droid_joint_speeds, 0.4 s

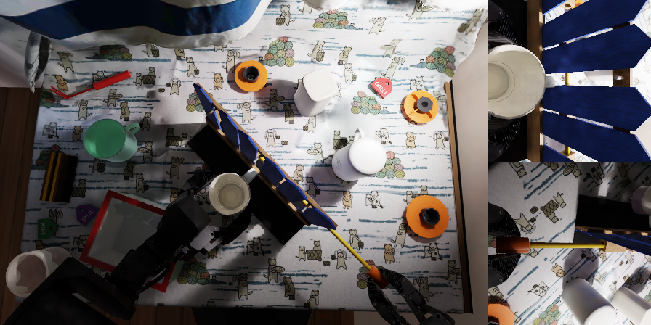R joints 88 -23 -2 -135 26 7 4, 29 -223 116, 51 21 -83, 69 -69 24, 20. L joints 49 26 -19 -132 -12 25 -14, 184 57 109, 52 -53 -67, -71 -70 0, 80. Camera 157 24 691, 15 2 -99, 2 -100 -1

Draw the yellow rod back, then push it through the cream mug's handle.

[0.12, 0.02, 0.02, 0.34, 0.24, -0.35, -0.57, 1.00, 0.00, 0.00, 0.00, 0.00, 0.00, 0.00, 0.00, 0.62]
